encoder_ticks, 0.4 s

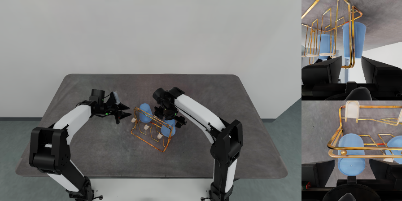R joints 37 111 101 -76 10 69, 320 -91 140, 15 -8 -98, 53 85 1, 77. L joints -6 94 66 -25 50 48, 375 127 155, 27 -80 -53, 95 32 -1, 39. Camera -93 2 823, 63 1 -78, 1 -100 0
2473,3306,3195,1181,2162,2837,77,1978,3117,2797,1759,2622,2596,39

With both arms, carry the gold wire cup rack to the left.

2478,3301,3249,1126,2172,2831,77,1978,3117,2797,1759,2622,2596,39
